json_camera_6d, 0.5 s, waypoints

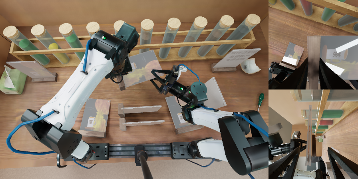R 83 -58 636, -84 -51 17, 0 31 95, 72. L -70 -72 610, -8 12 99, 94 -31 11, 23. Camera 786, 0 -31 -95
{"right": {"position": [0.083, -0.058, 0.636], "rotation": [0.539, -0.800, 0.264, 0.000, 0.314, 0.949], "gripper": 0.072}, "left": {"position": [-0.070, -0.072, 0.610], "rotation": [-0.322, -0.943, 0.090, 0.944, -0.311, 0.113], "gripper": 0.023}}

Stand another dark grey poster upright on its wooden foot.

{"right": {"position": [0.078, -0.073, 0.630], "rotation": [0.556, -0.791, 0.256, -0.016, 0.298, 0.954], "gripper": 0.032}, "left": {"position": [-0.070, -0.072, 0.610], "rotation": [-0.315, -0.945, 0.087, 0.946, -0.306, 0.104], "gripper": 0.000}}
